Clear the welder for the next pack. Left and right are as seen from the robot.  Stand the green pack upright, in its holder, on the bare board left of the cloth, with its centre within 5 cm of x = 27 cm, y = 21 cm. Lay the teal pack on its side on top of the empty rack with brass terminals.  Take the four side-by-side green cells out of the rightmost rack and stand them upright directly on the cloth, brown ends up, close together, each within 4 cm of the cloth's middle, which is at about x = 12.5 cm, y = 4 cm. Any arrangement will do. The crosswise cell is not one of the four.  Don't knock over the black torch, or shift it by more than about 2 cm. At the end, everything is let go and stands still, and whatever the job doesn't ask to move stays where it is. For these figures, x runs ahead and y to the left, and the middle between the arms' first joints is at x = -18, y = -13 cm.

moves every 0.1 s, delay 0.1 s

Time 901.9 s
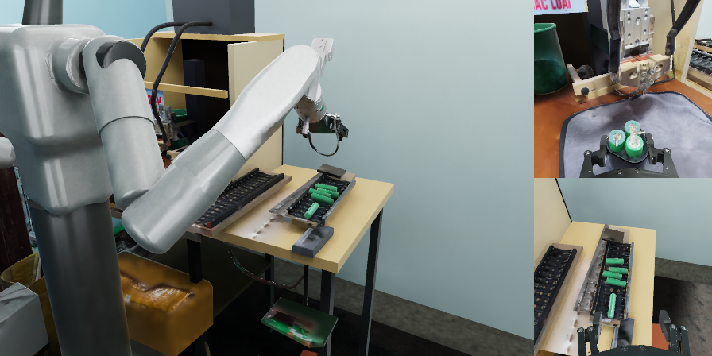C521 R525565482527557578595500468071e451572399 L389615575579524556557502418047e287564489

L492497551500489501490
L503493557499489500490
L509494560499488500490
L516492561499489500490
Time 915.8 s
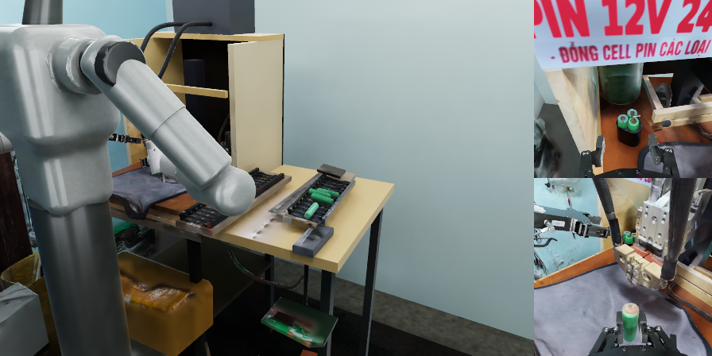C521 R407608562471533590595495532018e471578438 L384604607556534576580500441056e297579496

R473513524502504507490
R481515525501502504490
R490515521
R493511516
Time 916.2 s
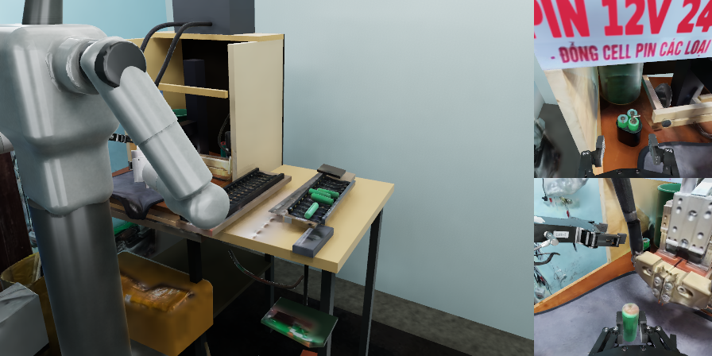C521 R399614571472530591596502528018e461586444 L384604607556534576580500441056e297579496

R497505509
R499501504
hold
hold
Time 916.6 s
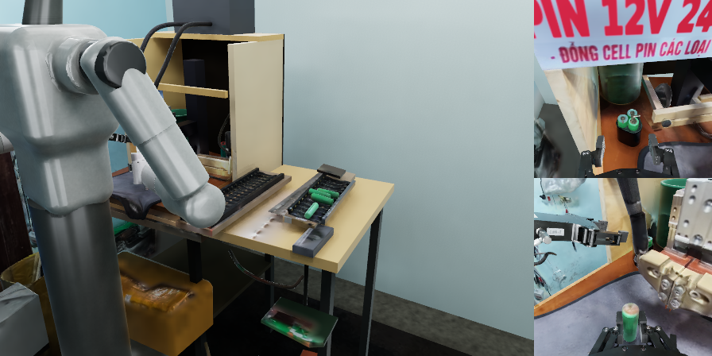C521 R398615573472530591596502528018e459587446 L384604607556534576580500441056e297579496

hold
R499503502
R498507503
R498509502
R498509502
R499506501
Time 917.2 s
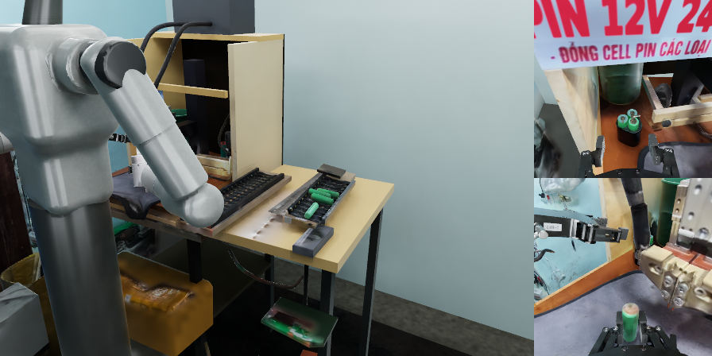C521 R398618574473529592596501528018e459588447 L384604607556534576580500441056e297579496

R499502500
hold
hold
R499500500500500499514
R499500500500500499510
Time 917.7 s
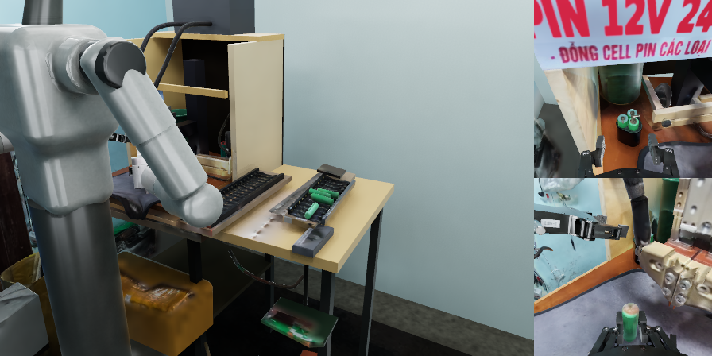C521 R398619574473530592596501529019e458588448 L384604607556534576580500441056e297579496

R499500500500500500508
hold
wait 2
R502498495
R503497490
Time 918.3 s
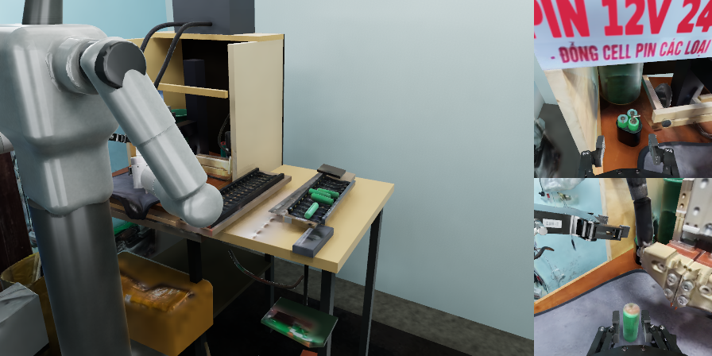C521 R398617573472529592596501529027e459587446 L384604607556534576580500441056e297579496

R505492484
R506488481
R512490481498499498500
R518495482496498497500
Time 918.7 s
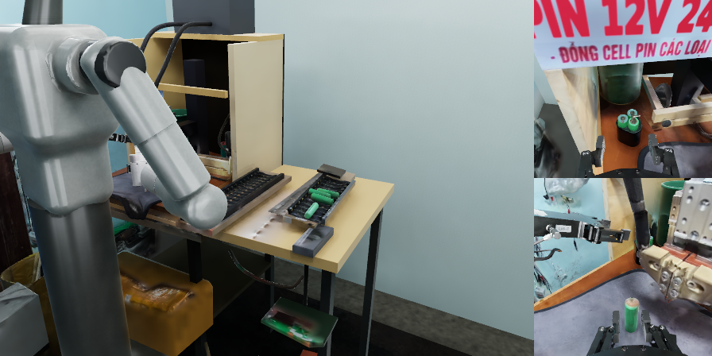C521 R399614567472531591596500529027e463585442 L384604607556534576580500441056e297579496

R531500483493496494500
R540503484490494491500
R552503489488494488500e529476491
R556501493487493486500e527476496
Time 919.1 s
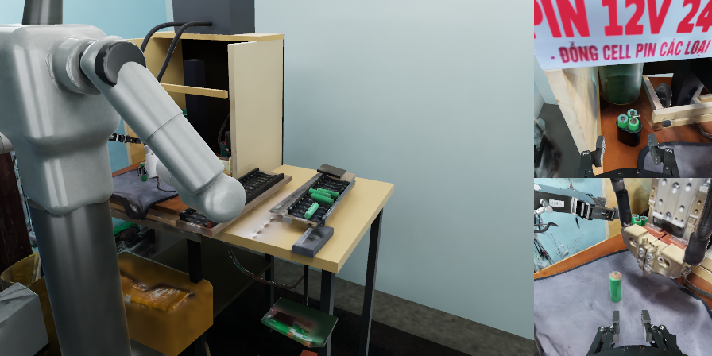C521 R412616560468547582592495538027e473577438 L384604607556534576580500441056e297579496

R560499495487494486500
R562498496486494485500
R564496497486494484500
R565493498487494484500
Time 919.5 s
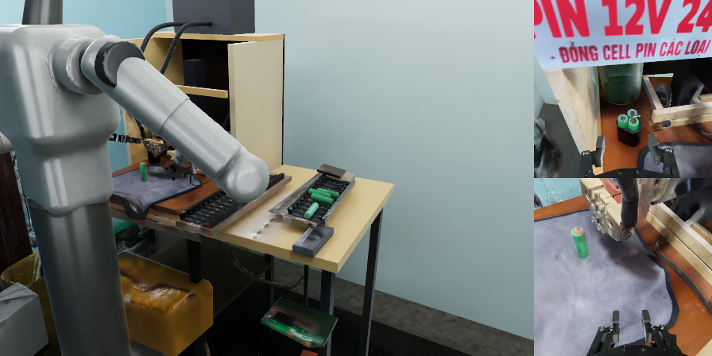C521 R434618556472569566586488550027e483566440 L384604607556534576580500441056e297579496

R565492496487494485500
R566492495486495485500
R567490494487495484500e518464514
R566488492487495484500e515464513
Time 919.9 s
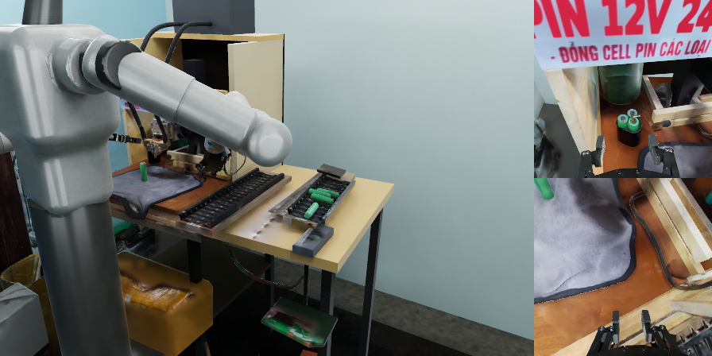C521 R458616552481586547578483561027e492552445 L384604607556534576580500441056e297579496

R564488489487495486500
R565487488488495486500
R564486488489495487500
R560485487490496488500
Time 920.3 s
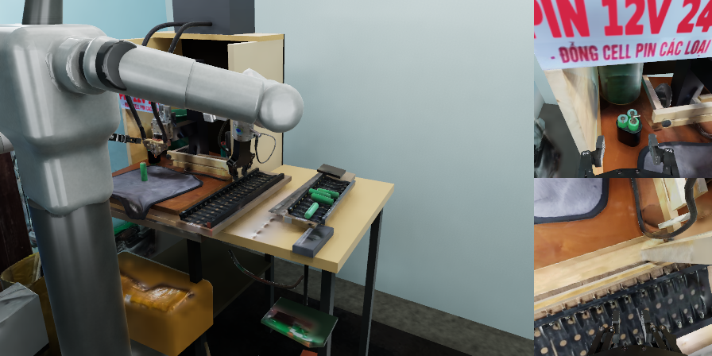C521 R481614546494596529569483571027e497539449 L384604607556534576580500441056e297579496

R557485486490496489500
R554486484490495490500
R557486482489494490500
R558486480488494490500
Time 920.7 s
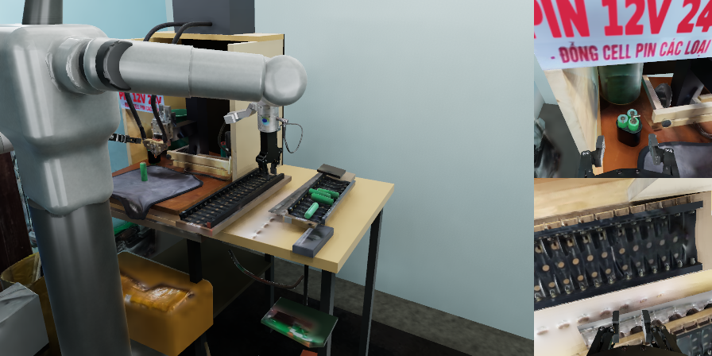C521 R502609538506599513560486579027e498529452 L384604607556534576580500441056e297579496

R555487481487495491500
R549488481487495492500
R539494484489496495500
R530500487490497497500
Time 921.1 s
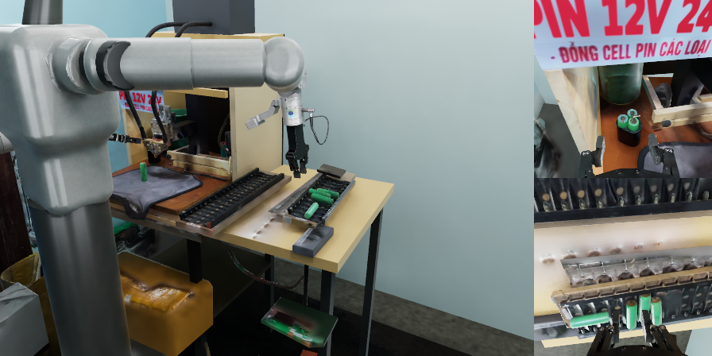C521 R522606530515599496552495585027e498523457 L384604607556534576580500441056e297579496

R519510491493499498500e497490516
R511516495496500499500e497491514
R508515497
R503515500501500500500
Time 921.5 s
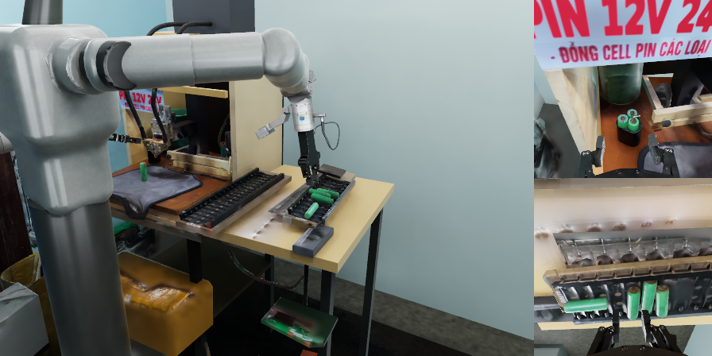C521 R527612527517598490551500586027e497521461 L384604607556534576580500441056e297579496

R499511500
R499505498e500498502
Re499495502
R502498500
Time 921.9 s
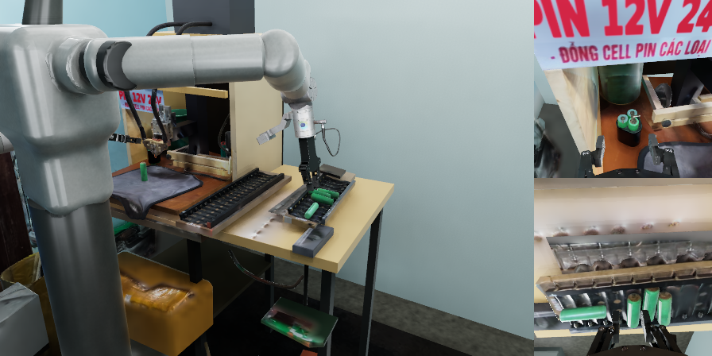C521 R527614526516598490552500586027e497522462 L384604607556534576580500441056e297579496

R500498502
hold
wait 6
R507506495
R513512490499501500500
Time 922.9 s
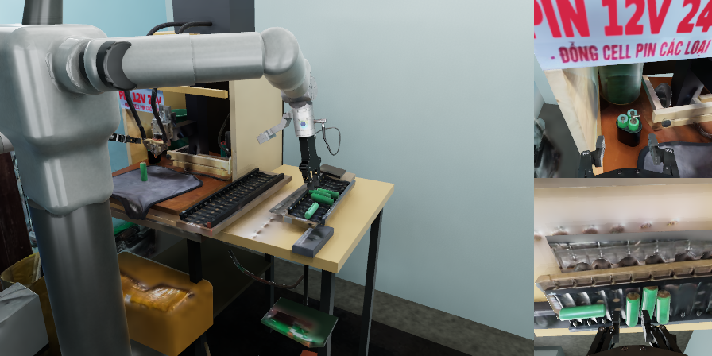C521 R528614527517598491551499586027e497521462 L384604607556534576580500441056e297579496

R511517489
R506518492
R501515496e499500504
R499512498e499497506
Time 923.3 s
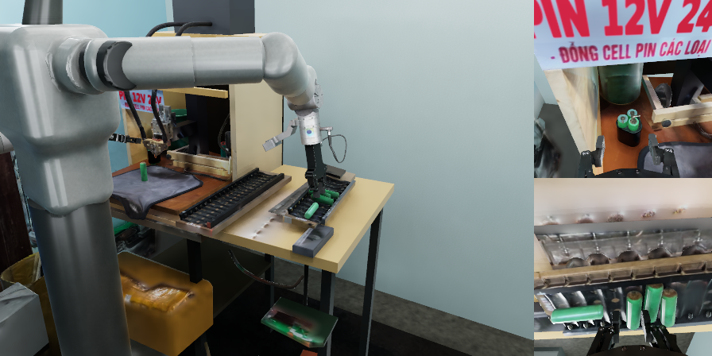C521 R531621524516598490553500585027e497523462 L384604607556534576580500441056e297579496

R499504497
R497503493
R495502491
R495503489
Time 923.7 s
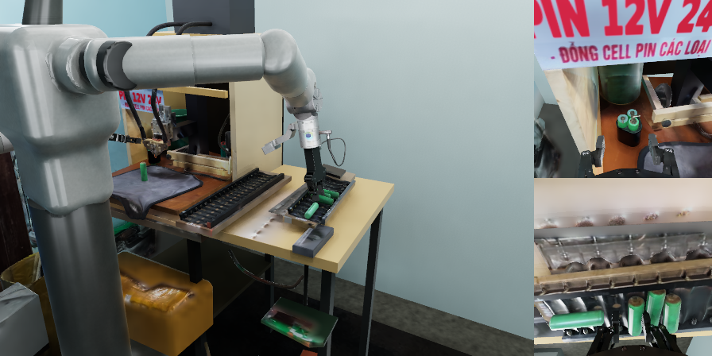C521 R530621524517598491552499585027e497522462 L384604607556534576580500441056e297579496

R495503489
R495503488e501492495
R497498491e500489497
R498492492
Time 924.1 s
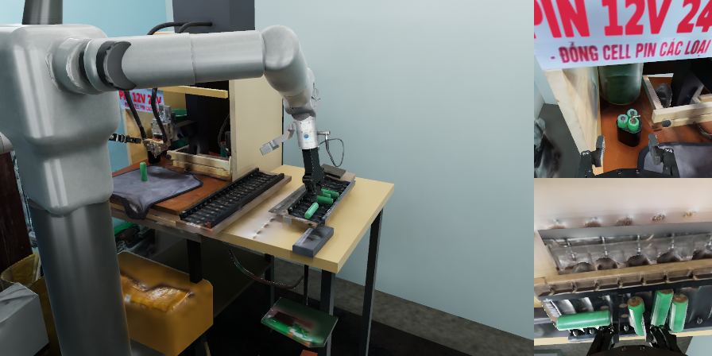C521 R529620521517598490552499585027e497520461 L384604607556534576580500441056e297579496

R499490502
R499490510
R499493513
R498495513
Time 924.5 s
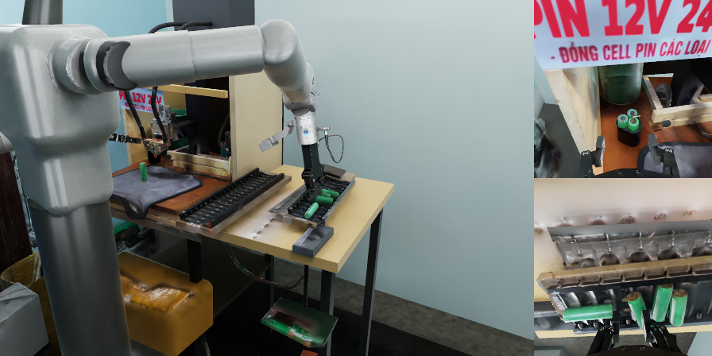C521 R528617523516598489552501585027e496518462 L384604607556534576580500441056e297579496

R499497508e497494509
R499499503e498494505
R502499500
hold
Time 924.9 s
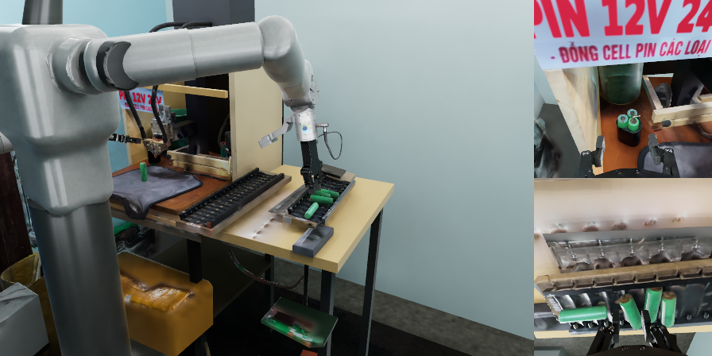C521 R528616525516598489552501585027e496516464 L384604607556534576580500441056e297579496

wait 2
R499500499500494500500
R499499498500488499500
R499497495500483499500
R498495495500481500500
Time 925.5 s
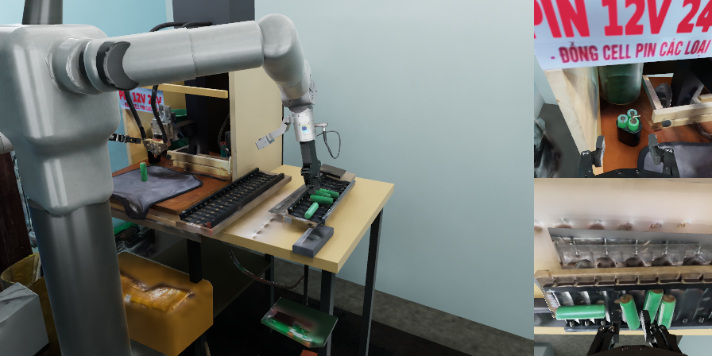C521 R527616525518598492538500592027e496515463 L384604607556534576580500441056e297579496

R500500495500486500500
R501505496500491500500
R502512497500496500500
R503515497
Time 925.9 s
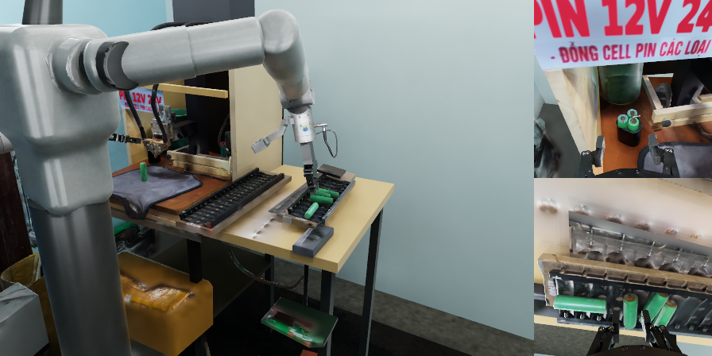C521 R528617525519598496524499597027e497514460 L384604607556534576580500441056e297579496

R503514496
R501511498
R501509499
R501509498
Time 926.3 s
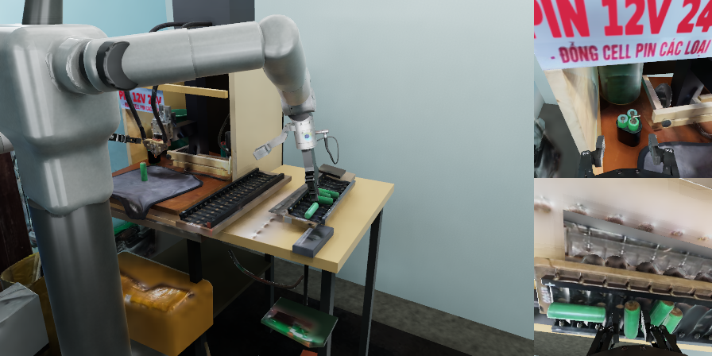C521 R528621524519598496524499597027e497517461 L384604607556534576580500441056e297579496

R501509498
R501509498
R501506498
R500503498
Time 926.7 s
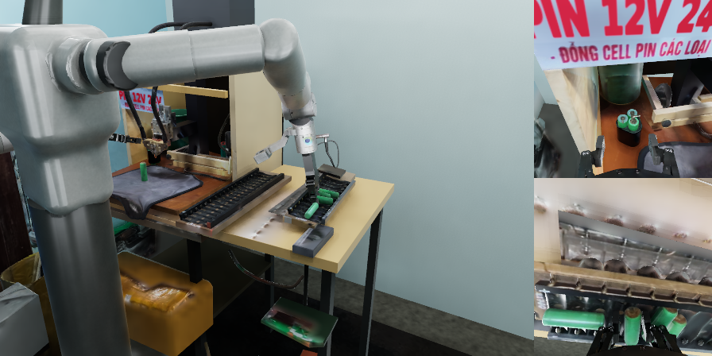C521 R529624524519598496524500597027e497518462 L384604607556534576580500441056e297579496

hold
hold
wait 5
R500501500500500500473
R500500500500500500473
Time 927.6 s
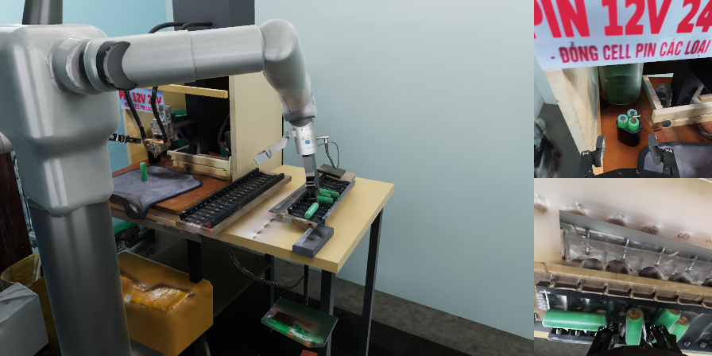C521 R529624524520598496524499597018e497518462 L384604607556534576580500441056e297579496

R500500499500500500482
R500500499500500500483
R500500499500500500483
R500494499
R501487499
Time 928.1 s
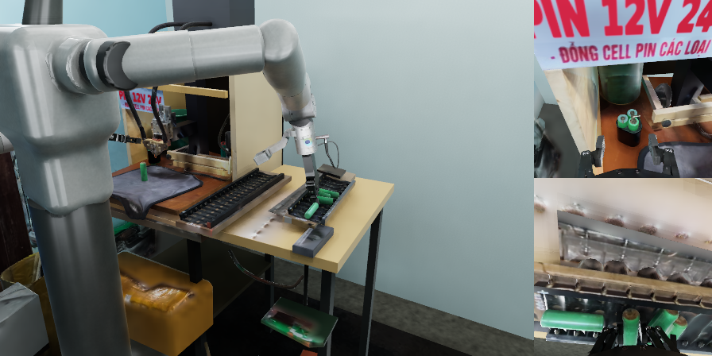C521 R529623523519598495524500597018e497517461 L384604607556534576580500441056e297579496

R496480502501501502490
R491476507504502503490
R477477512509504507490
R467479514512505510490
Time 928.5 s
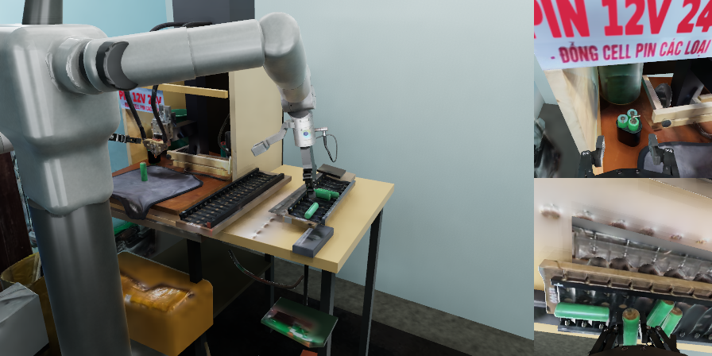C521 R523617525513599499527497596018e497515457 L384604607556534576580500441056e297579496

R457483516515506512490
R451486518516507514490
R447490517516508515490e503515468
R447492516516508515490e502520469
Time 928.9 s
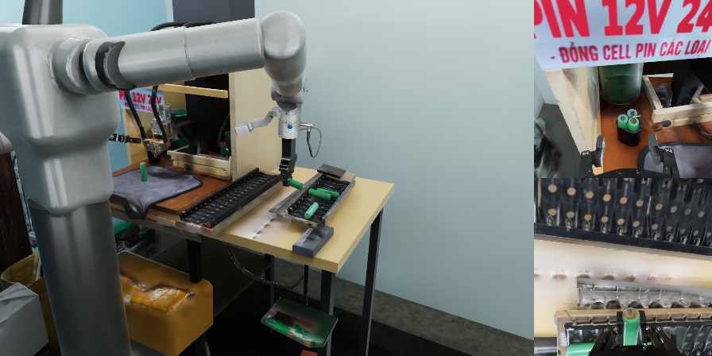C521 R501611532493597523540482590018e498517445 L384604607556534576580500441056e297579496

R444496514515508516490
R445496513515508516490
R446496513514507515490
R447496511513508514490
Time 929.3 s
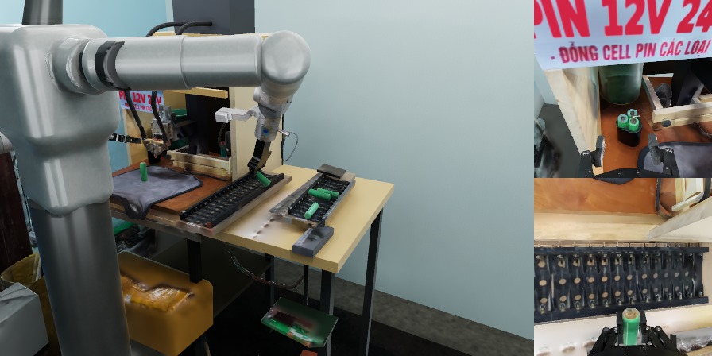C521 R482609538478588541553475581018e498523437 L384604607556534576580500441056e297579496

R447496511512508514490e497522483
R446497510512507514490e496525485
R446499509512508515490
R445500508511508515490
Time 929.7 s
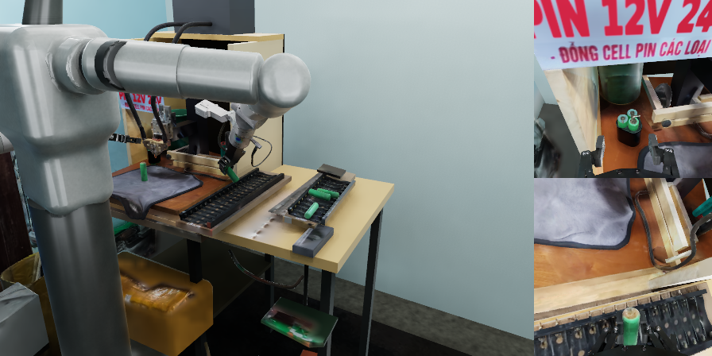C521 R461607543468574560567473569018e497531432 L384604607556534576580500441056e297579496

R443499509511509515490
R440499509511509515490
R436500508510508516490
R436500508510509516490e490542509
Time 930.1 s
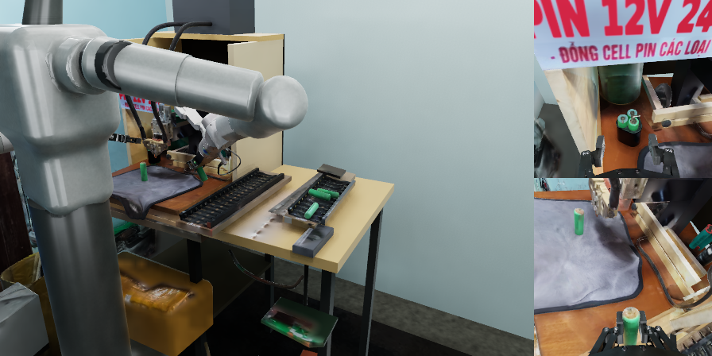C521 R439607548465556575581477554018e495541433 L384604607556534576580500441056e297579496

R436499508509509516490e485549511
R435499507509510517490
R436500510508510517490
R436501512507509517490
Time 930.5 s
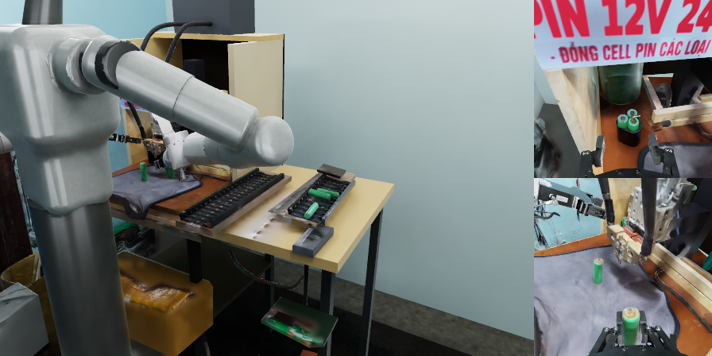C521 R416606553468537587592489539018e488559439 L384604607556534576580500441056e297579496

R445506515506508513490
R453509517505507510490e460547517
R467512521503504507490e465536514
R479514523501503505490
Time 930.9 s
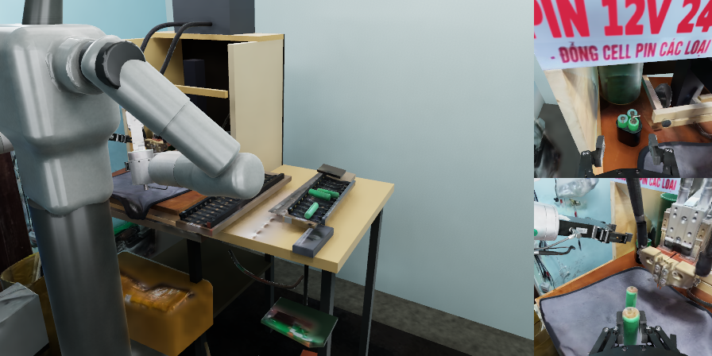C521 R398609559471527592595500530018e477574447 L384604607556534576580500441056e297579496

R491512521
R495509518
R500504511
R501500505
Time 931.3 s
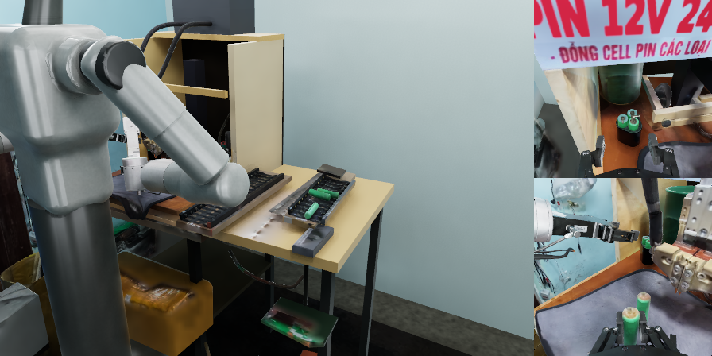C521 R395614565472526592596501529018e471580451 L384604607556534576580500441056e297579496

R502498503
R502498503
R502498503
R502497502
R501498502
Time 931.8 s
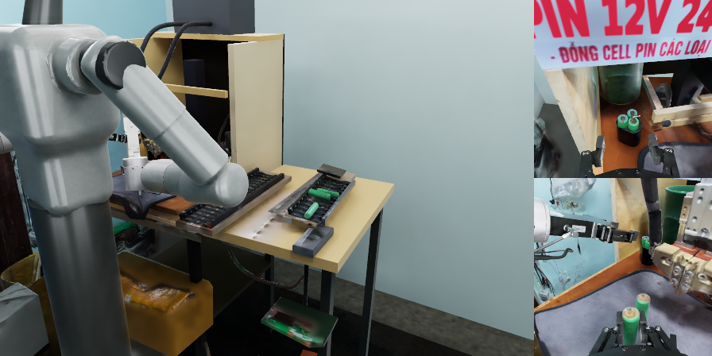C521 R395614566472526592596501529018e471580452 L384604607556534576580500441056e297579496

hold
hold
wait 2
R500504501
R499507502
